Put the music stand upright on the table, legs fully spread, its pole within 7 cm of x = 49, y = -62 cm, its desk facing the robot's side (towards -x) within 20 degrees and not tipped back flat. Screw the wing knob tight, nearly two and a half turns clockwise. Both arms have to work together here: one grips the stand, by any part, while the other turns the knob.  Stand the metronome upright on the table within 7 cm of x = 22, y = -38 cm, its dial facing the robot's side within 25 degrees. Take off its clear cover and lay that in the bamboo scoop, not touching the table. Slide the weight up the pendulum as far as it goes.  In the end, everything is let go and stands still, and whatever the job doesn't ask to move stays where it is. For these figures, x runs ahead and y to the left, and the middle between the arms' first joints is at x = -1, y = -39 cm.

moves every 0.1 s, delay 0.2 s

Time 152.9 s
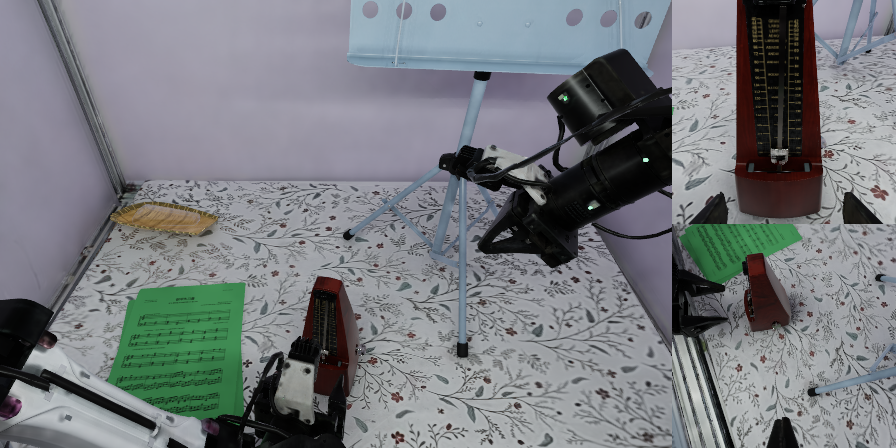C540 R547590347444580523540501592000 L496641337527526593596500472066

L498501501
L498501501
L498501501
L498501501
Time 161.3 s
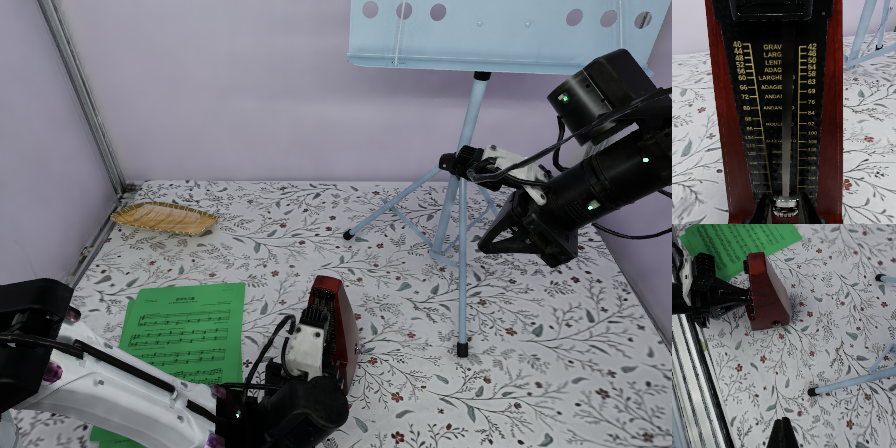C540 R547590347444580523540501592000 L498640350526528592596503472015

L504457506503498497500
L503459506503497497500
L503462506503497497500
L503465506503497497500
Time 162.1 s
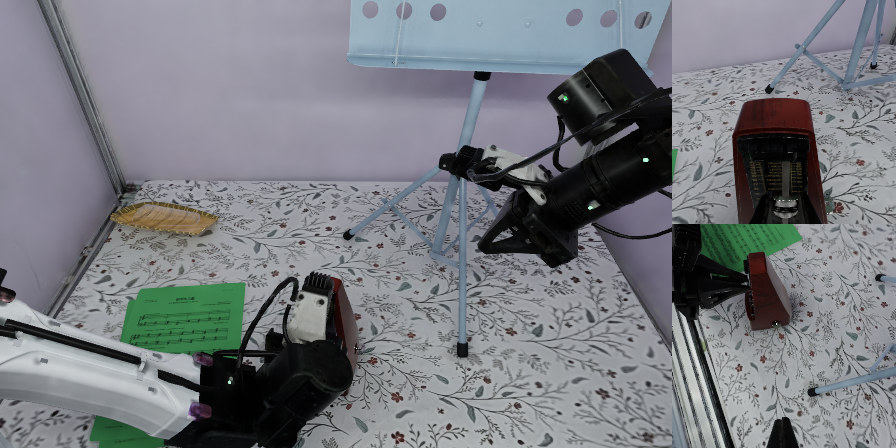C540 R547590347444580523540501592000 L499628351526528592596504471015

L501481503503497496500
L501481503503497496500
L501481503503497495500
L501481503503497495500
L501481503503497495500
L501481503503497495500
L501481503503497495500
L501481503502497496500
L501482503502497496500
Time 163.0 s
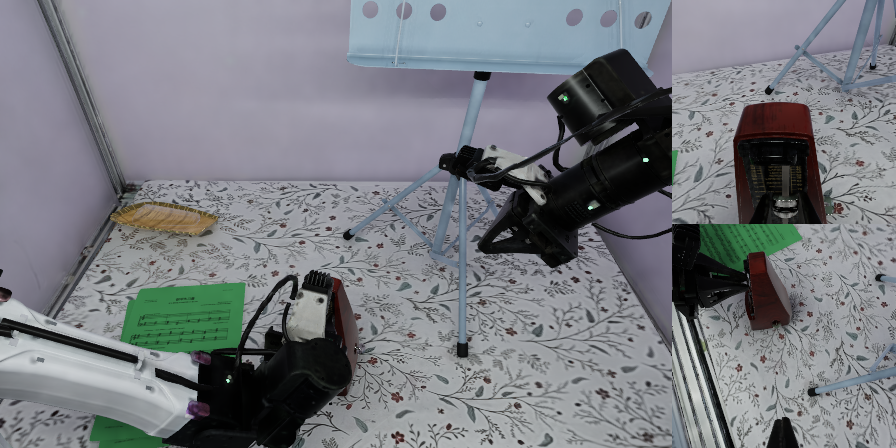C540 R547590347444580523540501592000 L499627352527528592596504471015

L501486502502498496500
L500492501502498496500
L500494501502498497500
L500495501501498497500
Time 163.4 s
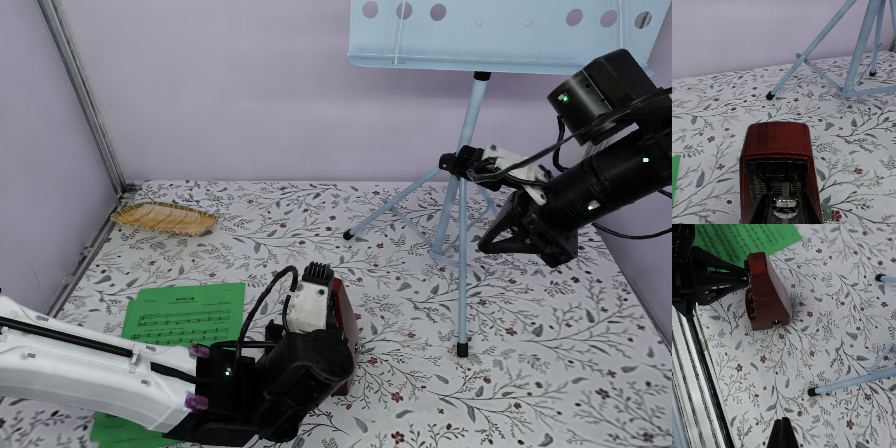C540 R547590347444580523540501592000 L500624352526527593596503472015

L500495501501498497500
L500494501502498497500
L500495501502498497500
L500494501502498497500
L500495501501498497500
L500495501501498497500
L500495501501498497500
L500495501502498497500
L500493501502498497500
L500492501501499497500
L500492501501499497500
L500492501501499497500
L501493501501499497500
L501494501501499497500
L501494501501499498500
L501495501501499498500
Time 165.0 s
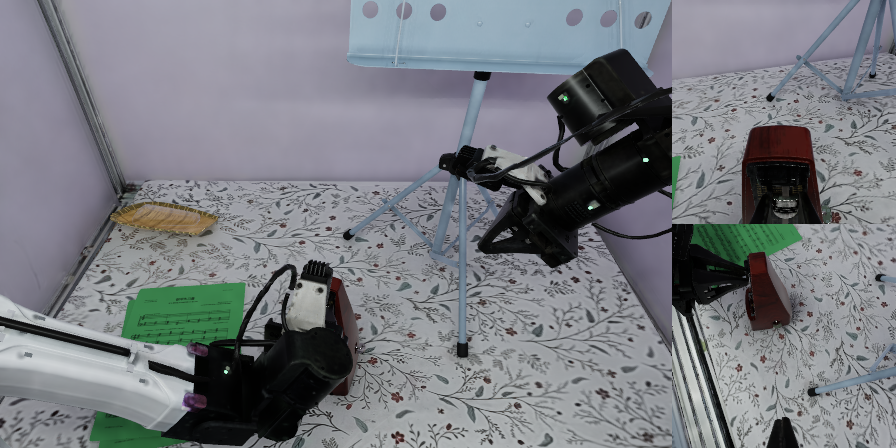C540 R547590347444580523540501592000 L500623352526526593596503473015

L501495501501499498500
L501495501
L501495501
L501495501
L501495501
L501495501
L500496500
L500497500
L500498500
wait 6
L500499500501499498514
L501499500501500499514
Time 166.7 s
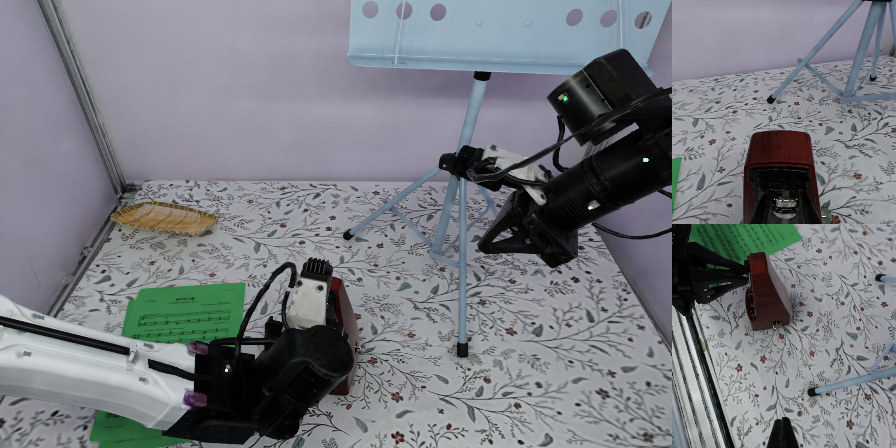C540 R547590347444580523540501592000 L500622353525526593596502473015

L499501492500500499510
L497504484
L495509477
L494514473
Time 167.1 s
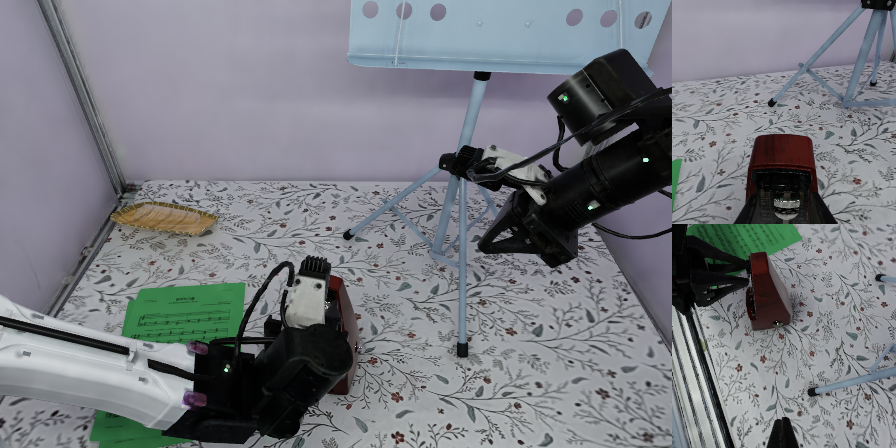C540 R547590347444580523540501592000 L499621353524524594597501475028

L493530472498502503500
L491544473498501506500
L489554477498501507500
L492553480498501506500
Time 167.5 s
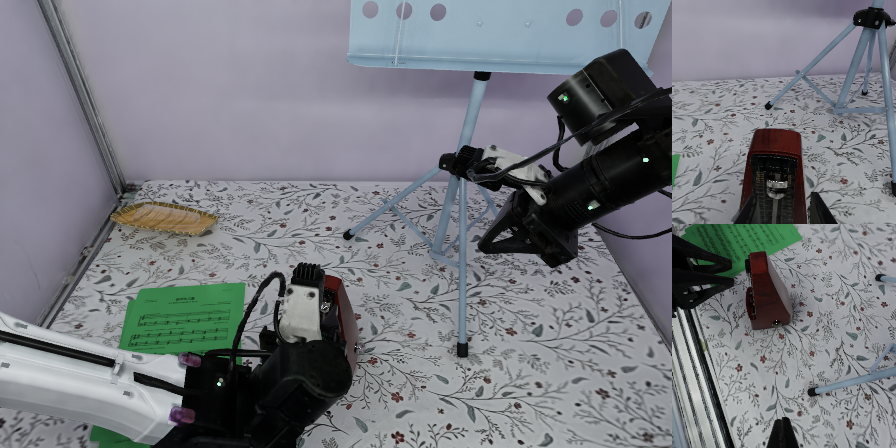C540 R547590347444580523540501592000 L499619347525521594597496475028

L494553483498501507500
L495544487498501507500
L495539488498501506500
L494536488498501506500
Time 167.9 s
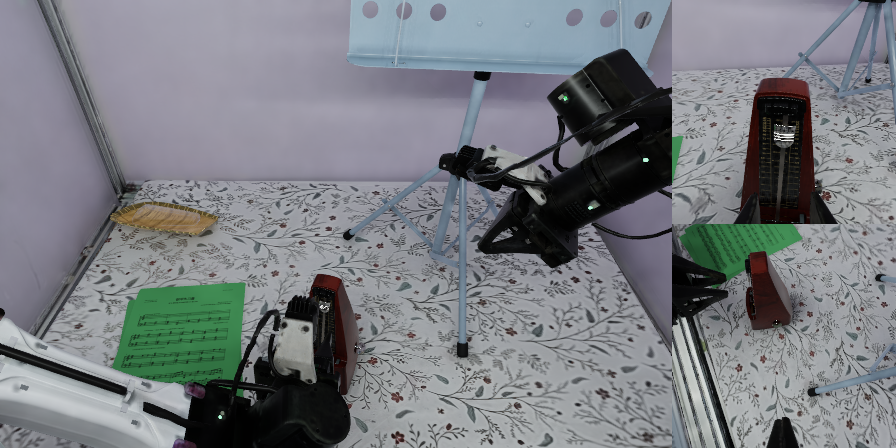C540 R547590347444580523540501592000 L497627343525521594597497475028

L494538488498502507500
L494539488498502508500
L493538489498502508500
L494536490498502508500
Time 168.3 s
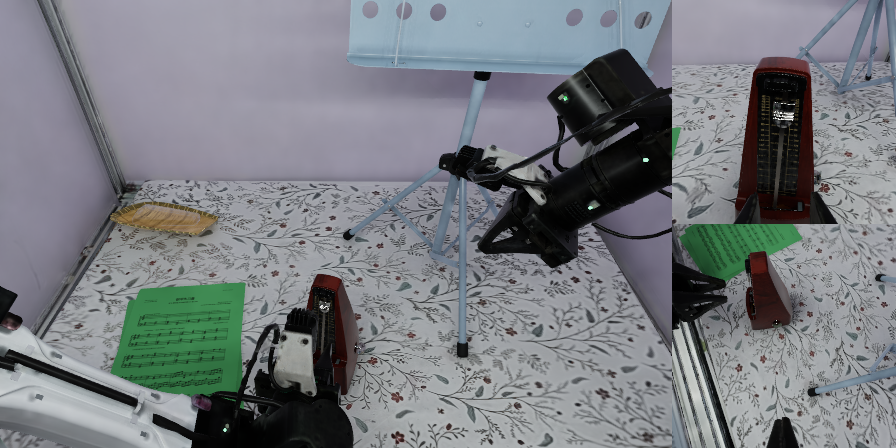C540 R547590347444580523540501592000 L497631341525521595597495476028

L493536489498502508500
L493535490498502508500
L493533491498502508500
L493530492499502508500
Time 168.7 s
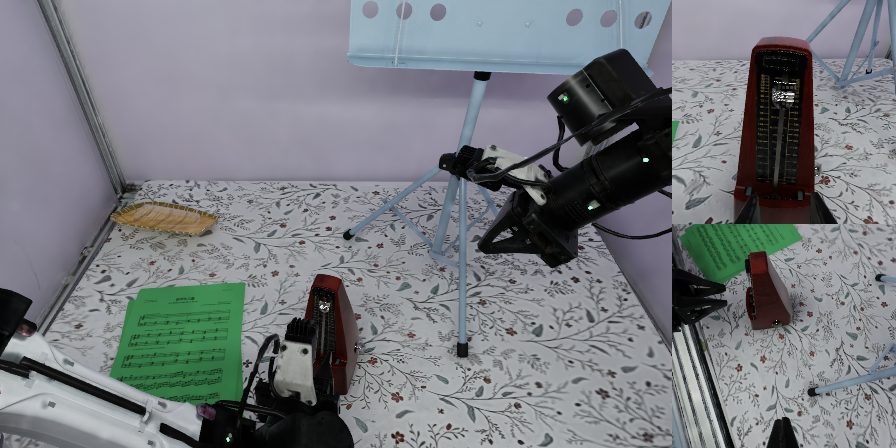C540 R547590347444580523540501592000 L497633340525522594597495476028

L493528493499502508500
L493527493499502509500
L493527493499502509500
L493527493499502510500
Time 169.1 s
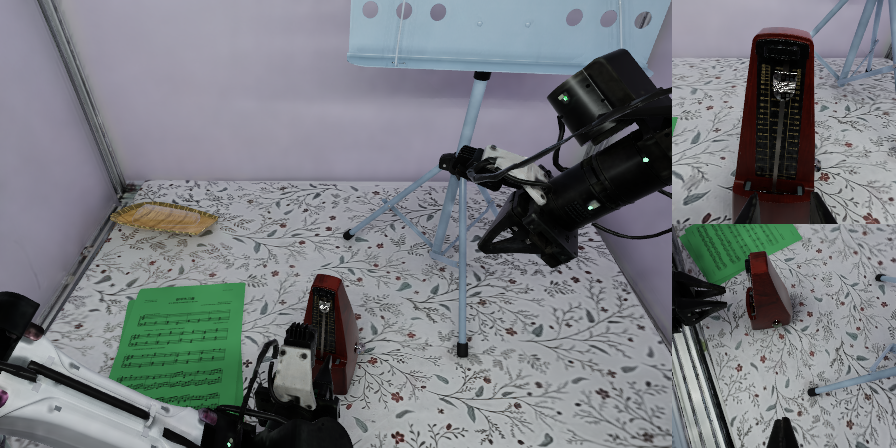C540 R547590347444580523540501592000 L497635340525521594597493476028

L493527493498502510500
L493527493498502510500
L493527493498502510500
L494527493498502510500
L494527493499502510500
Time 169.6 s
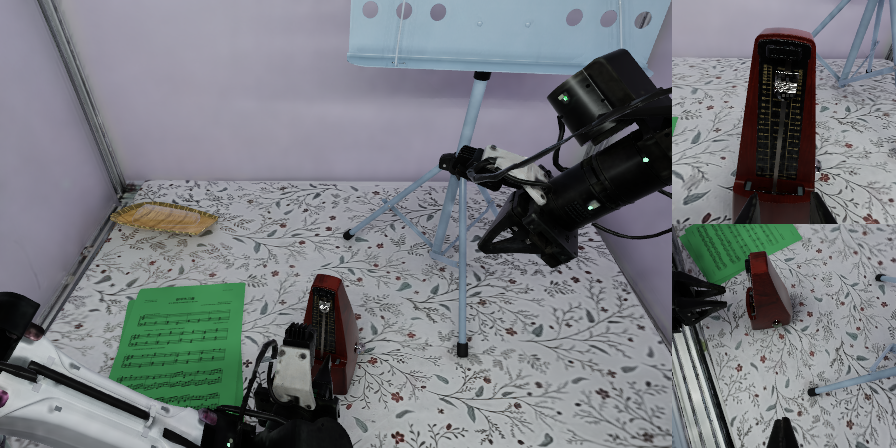C540 R547590347444580523540501592000 L497635340525521595597493476028

L494527493499503510500
L494527493499503510500
L494526493499503510500
L494527493498503511500
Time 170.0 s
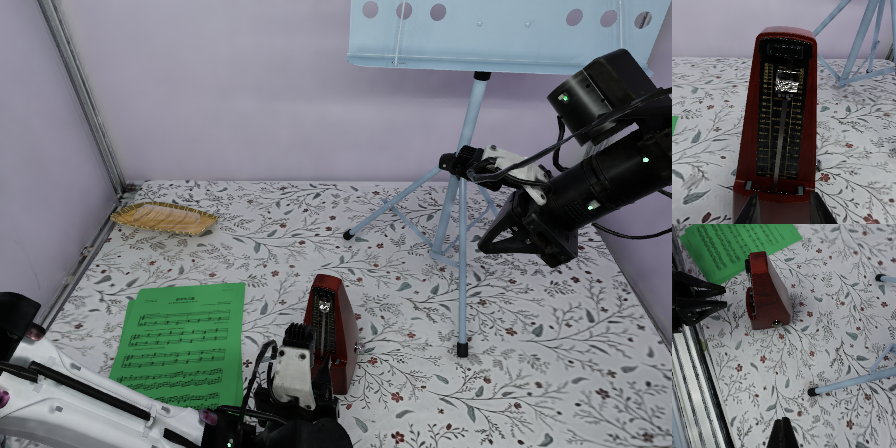C540 R547590347444580523540501592000 L497635340524521595597493477028

L494527493498503511500
L493527493499503511500
L494527493499503512500
L494527493499503511500
L494527493498503511500
L493527493498503511500
L494527493498503511500
L494527493499503512500
L493527493499503512500
L494527493499503512500
L480521496497502512495
L466516499496502512495
L462513501495502512494
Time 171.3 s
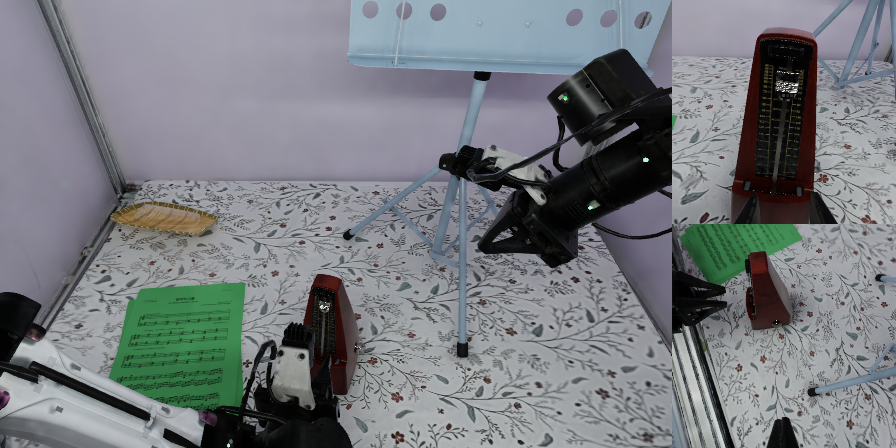C540 R547590347444580523540501592000 L497635340525521595597492477027

L457506503494501509494
L458505505493501508494
L461513504492502511494
L459515506491503512494
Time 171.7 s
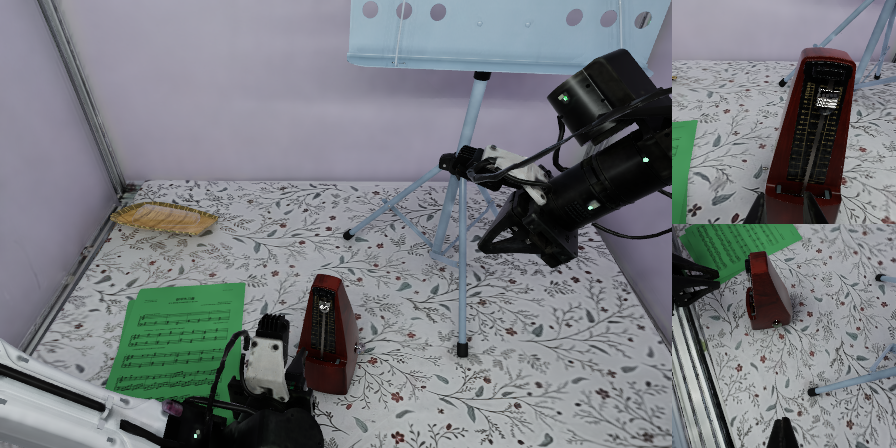C540 R547590347444580523540501592000 L489631340524521595597493477020

L460516509490503512494
L462519508490503513495
L464520513489504513495
L466522515488505514495
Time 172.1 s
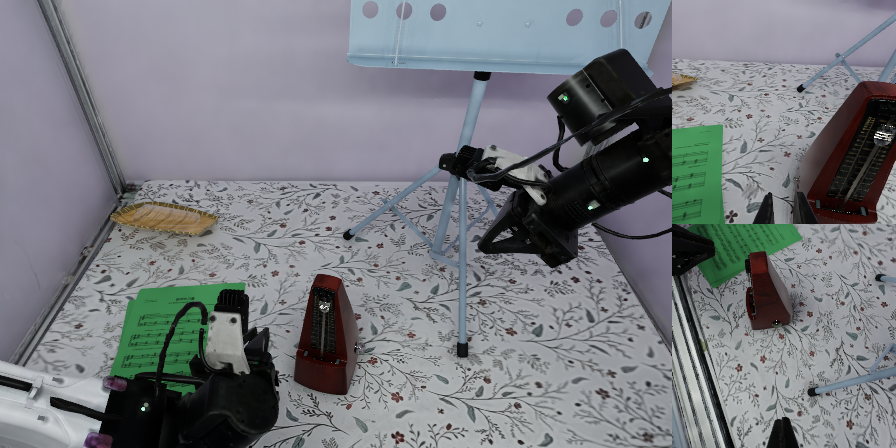C540 R547590347444580523540501592000 L476625345521524595598489482011

L466526518488505515495
L469526520487505515500
L474528522486507514500
L481531518486508514500
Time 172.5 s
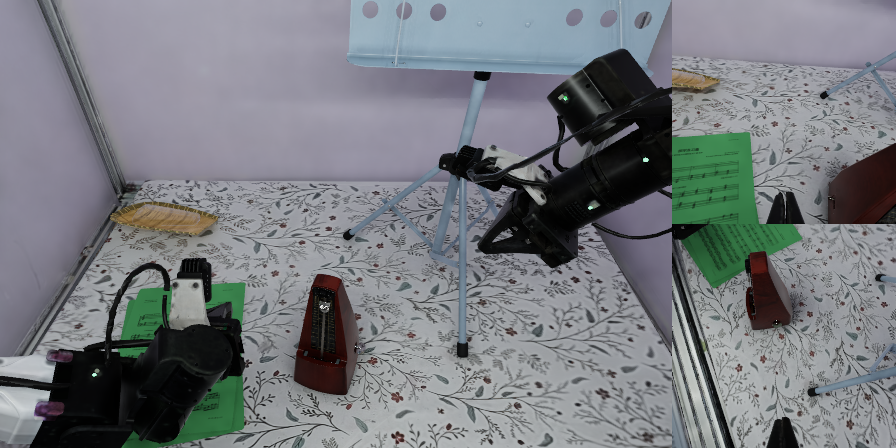C540 R547590347444580523540501592000 L464622354516529594598488487000

L483531519486508513500
L484530519485509512507
L487529516485509511500
L486525520485508509500
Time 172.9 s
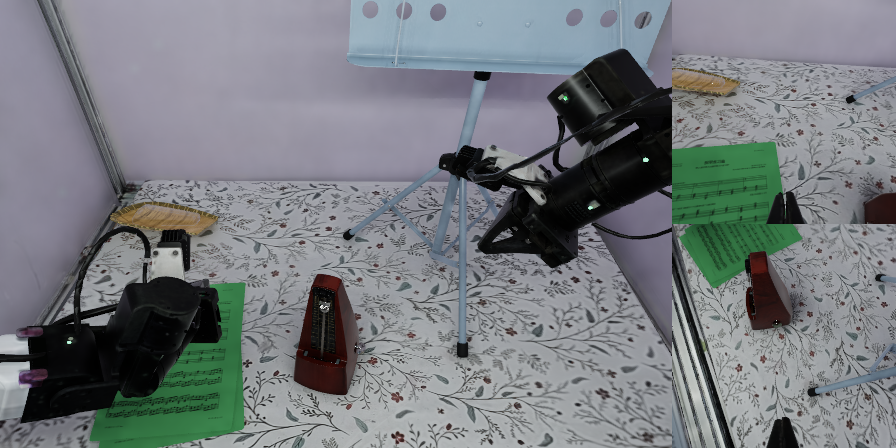C540 R547590347444580523540501592000 L456621363512534593599491491000

L490520521486509507500
L493515521487509505500
L491517524486508505500
L492520525485509505500
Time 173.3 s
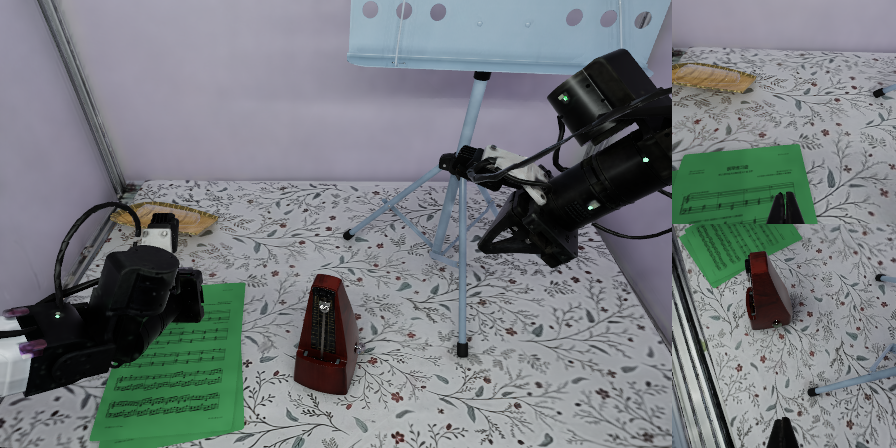C540 R547590347444580523540501592000 L446623373508542591600495494000

L491521526484509504500
L490521527484508503500
L491521527484509503500
L491521529484509502500
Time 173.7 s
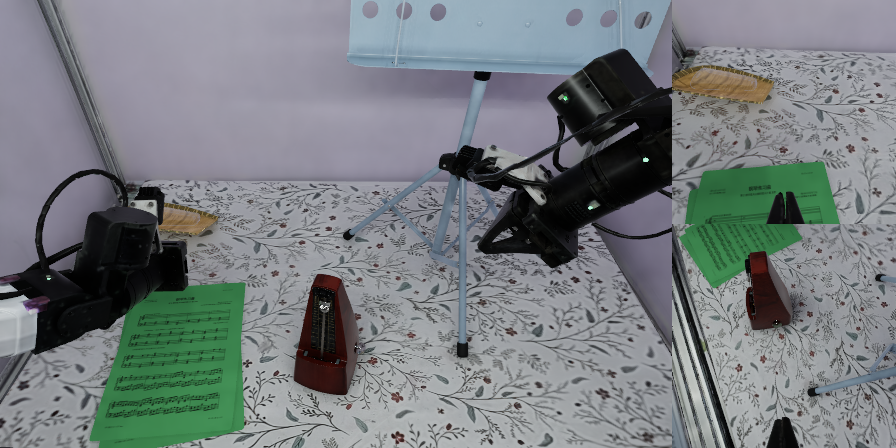C540 R547590347444580523540501592000 L438622383504547588600497497000

L496522521485509502500
L496523521485509501500
L495524522485508501500
L489524528485507500500
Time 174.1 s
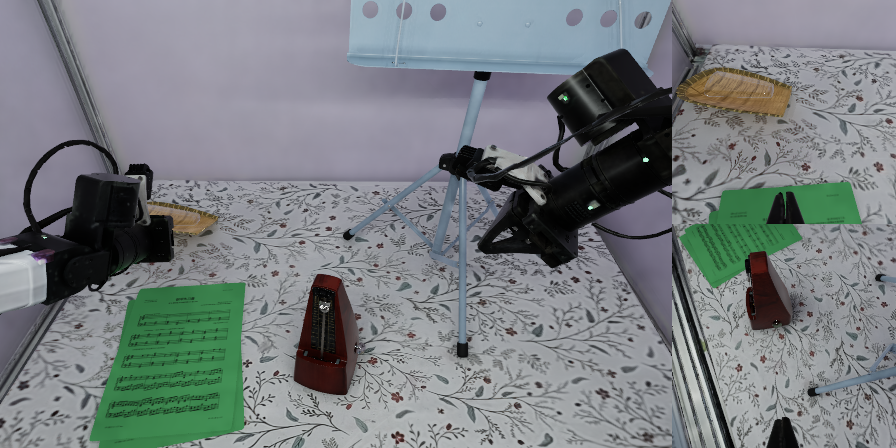C540 R547590347444580523540501592000 L430621394501553585600498499000

L492524522486506500500
L493526521486507499500
L495527522485507499500
L490528529485506499500
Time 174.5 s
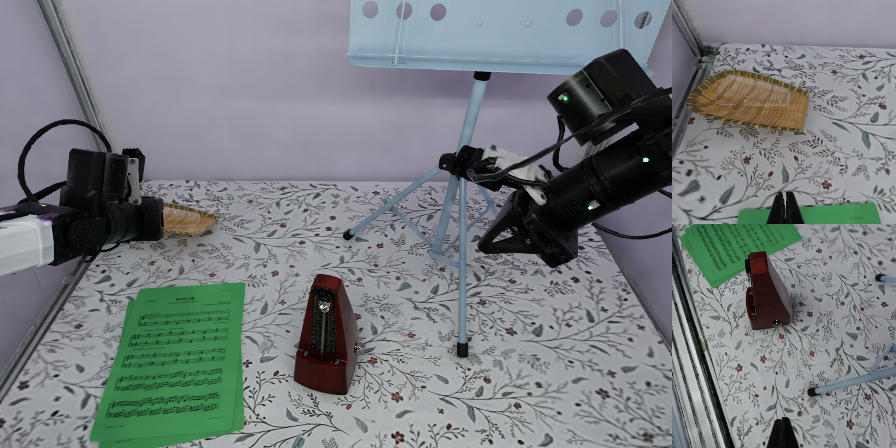C540 R547590347444580523540501592000 L423621403499559581600500502000

L493529522486506499500
L493531520485506499500
L494532520485506498500
L491530526485506497500
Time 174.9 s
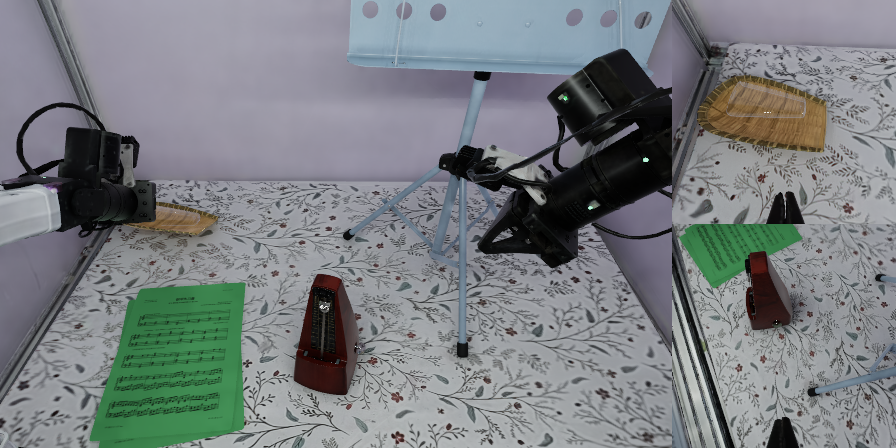C540 R547590347444580523540501592000 L416623413497563577600501503000

L493531521486505497500
L496533514486506497500
L502532510487506497500
L503529510488506497500
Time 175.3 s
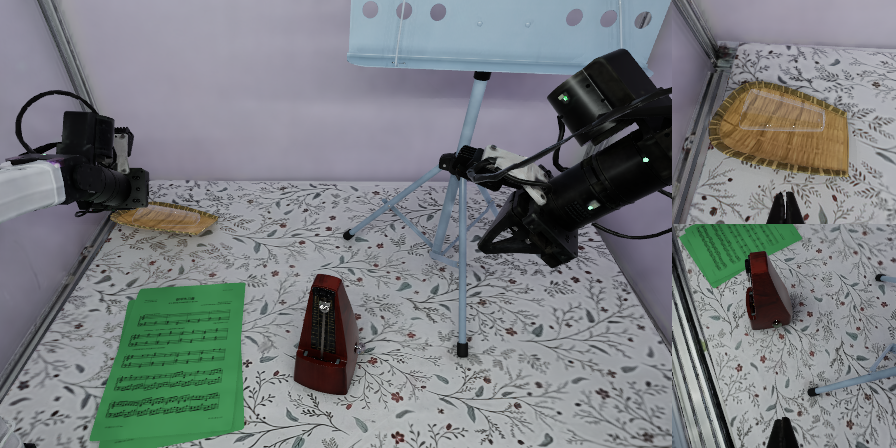C540 R547590347444580523540501592000 L410624422495567574600502505000

L503529509488506497500
L503529506488506496500
L505529503489506496500
L507529502489506496500
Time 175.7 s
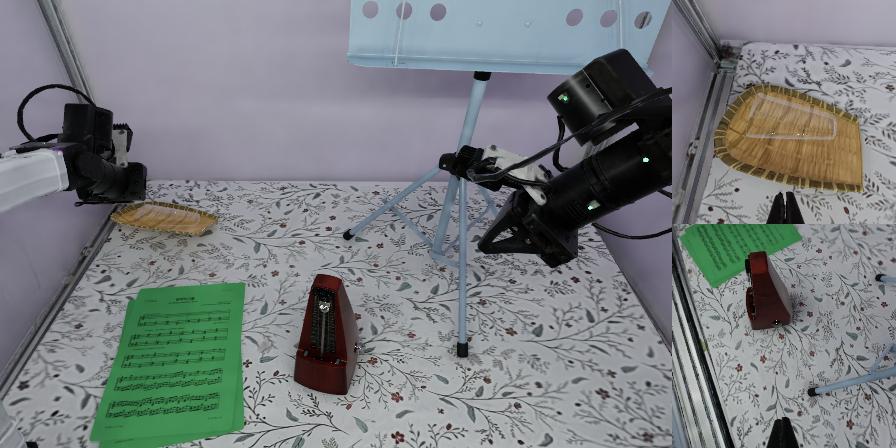C540 R547590347444580523540501592000 L407625428494570571600503505000

L508529501490506496500
L509528503490506496500
L508529502490505496500
L509528500491505495500
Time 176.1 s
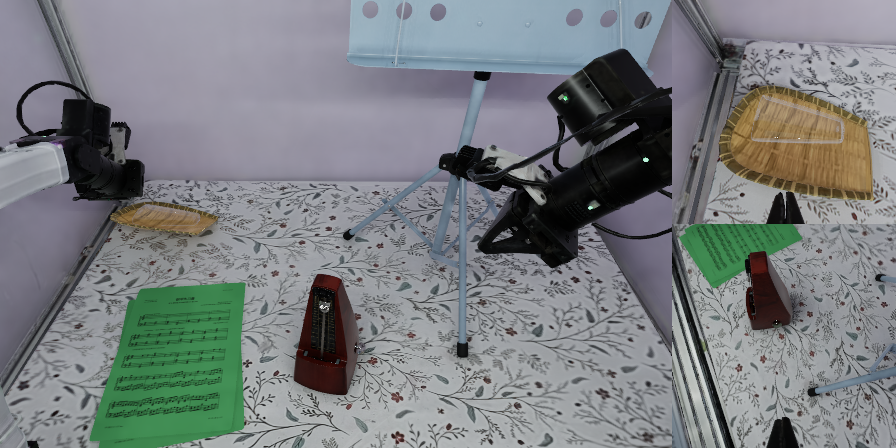C540 R547590347444580523540501592000 L405626430494572569600504506000

L510528498491505495500
L512527496491506495500
L513526496492506495500
L513526496492506495500
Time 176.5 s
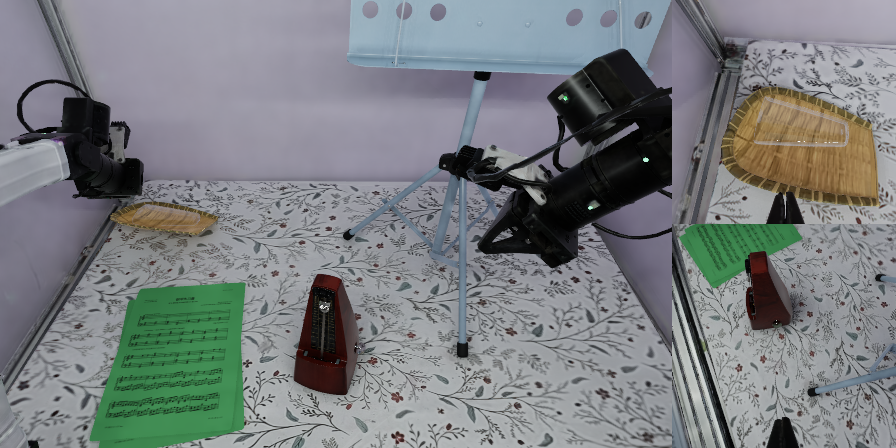C540 R547590347444580523540501592000 L403626431493573568600504506000

L513526496492506496500
L513526496492506496500
L513526496492506496500
L513526496492506496500
L513526496492505495500
L512524497493505496500
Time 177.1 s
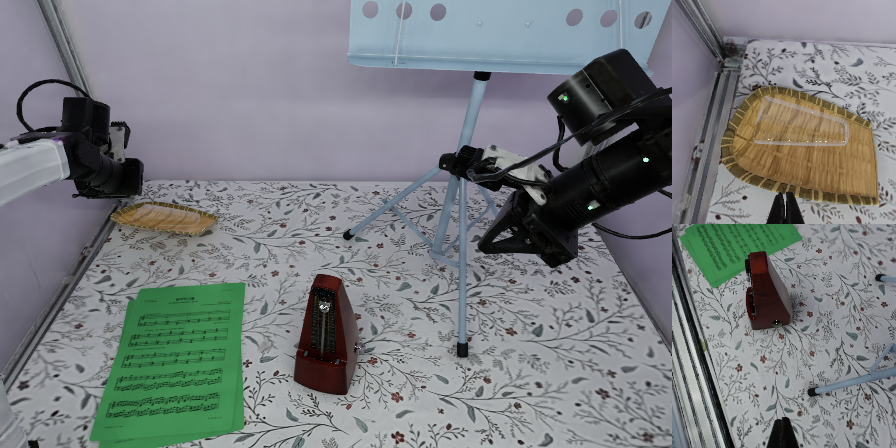C540 R547590347444580523540501592000 L404627431494573568600504505000

L511518497494504496500
L510516498495504496500
L510515498495504496500
L510515498496504496500
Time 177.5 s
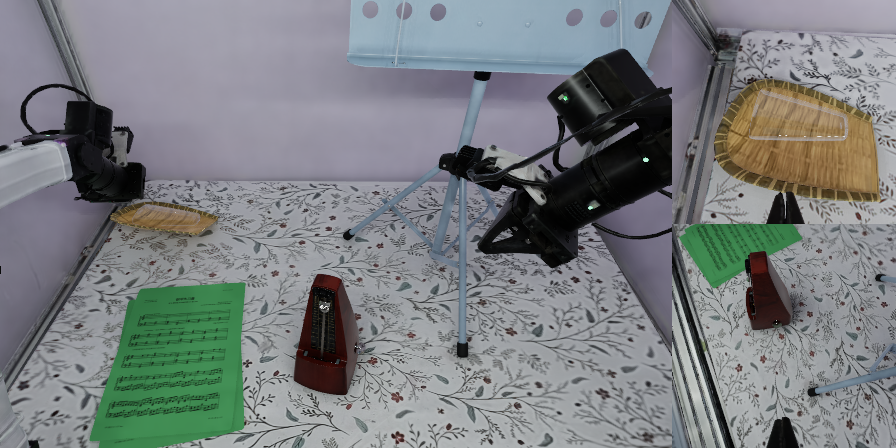C540 R547590347444580523540501592000 L404629431495575566600503504000

L510516498496504497500
L509516498496504497500
L509516498495504497500
L509516498495504497500
L509516498496504497500
L509516498496504497500
L509516498496503497500
L509516498496503497500
L509516498496503497500
L509516498496503497500
L508524508494505497500
L507532518493505497500
L505537527493506497500
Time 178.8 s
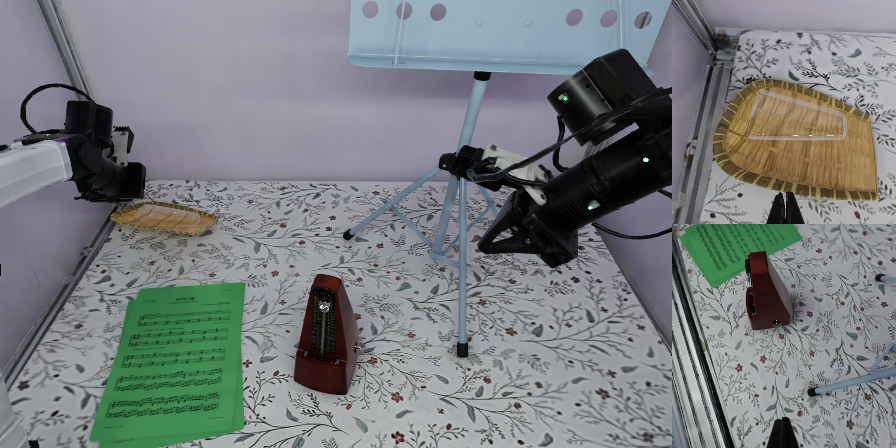C540 R547590347444580523540501592000 L405629431496575566600503504000

L503536528494506498500
L501531527495506498500
L499526527495505499500
L500518519496504499500
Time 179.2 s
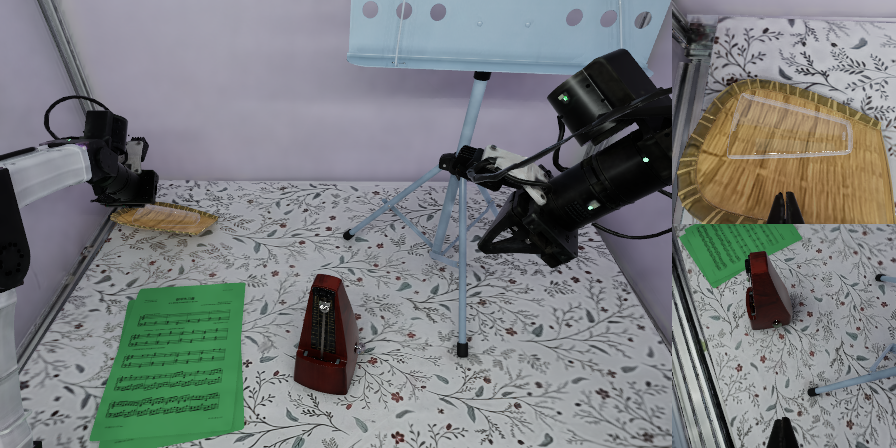C540 R547590347444580523540501592000 L406640439499579561600501500000

L501518514496504499500
L502519509496504499500
L502516510496504499500
L501518509497503499500
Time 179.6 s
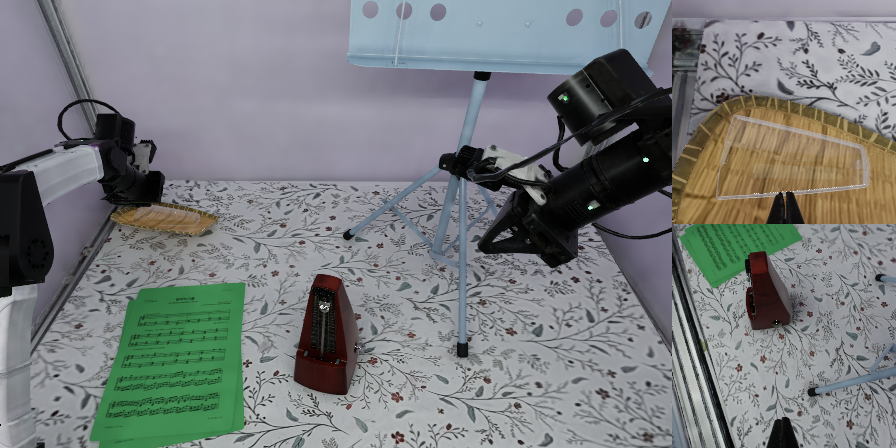C540 R547590347444580523540501592000 L405646447501580560600501497000

L501518505496502498500
L501517502497502498500
L501512502498502498500
L501510502
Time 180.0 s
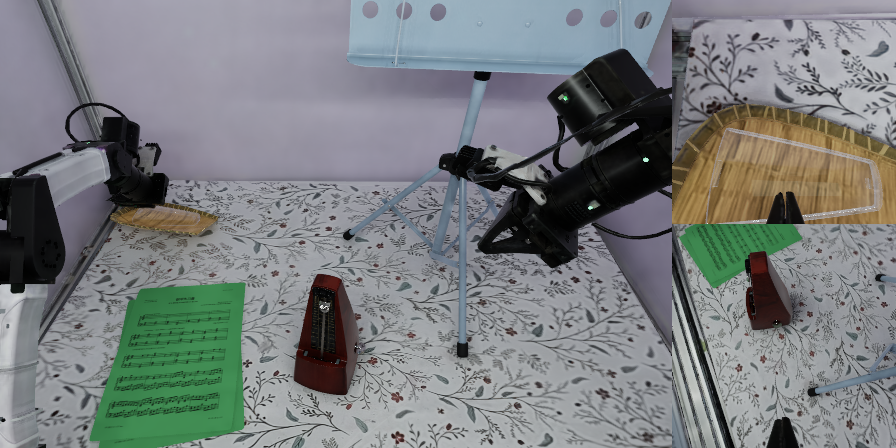C540 R547590347444580523540501592000 L405650450502581559600501495000

L501509504
L502510505
L502511505
L502510504
